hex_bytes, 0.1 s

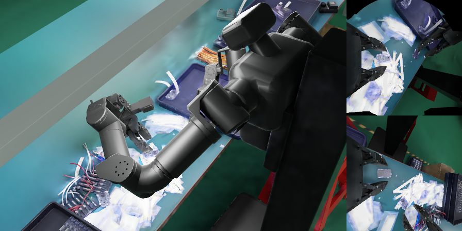R 99 1196 1111, -15 86 -49, -95 0 30, 56. L -91 1195 1056, 50 86 6, 10 1 -99, 57. Camera 1253, 0 70 71, 100 0 0

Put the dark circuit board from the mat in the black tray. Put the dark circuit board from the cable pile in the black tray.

8067F48157F87F57FB7B68197F78167EA81881A7BD
